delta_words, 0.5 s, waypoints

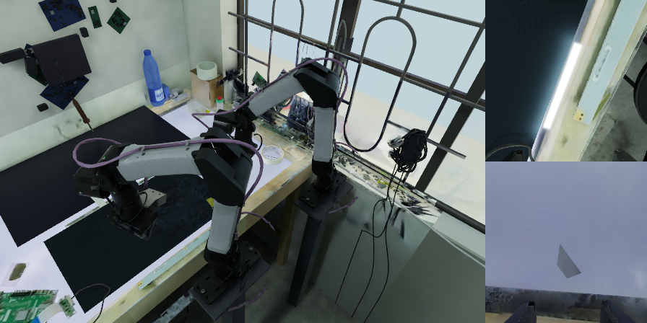R -6 800 826, -8 100 3, 62 3 78, 30. L -261 699 471, 1 100 -1, 90 -1 -43, 39. Camera 856, 0 69 73, 100 0 0

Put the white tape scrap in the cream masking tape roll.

R left 2 down 41 near 1 tipnear 1 tipright 4 open 7 L right 0 open 1
